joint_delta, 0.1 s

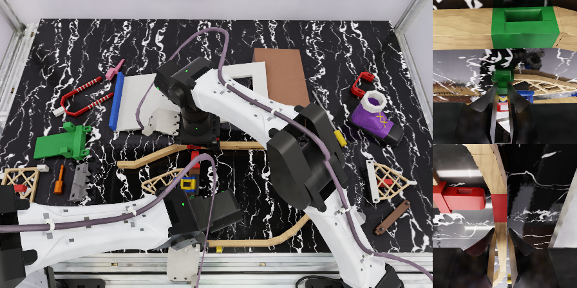R joints 43 140 122 -72 0 -46, 340 -14 26, -1 -1 -100, 100 -1 -1, 13. L joints -69 100 56 -40 -13 113, 185 34 25, 25 0 -97, 2 100 0, 10. Camera -10 -11 724, 45 -1 -89, 0 -100 1

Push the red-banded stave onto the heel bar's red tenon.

R489500501505489493487 L500500500500500500490
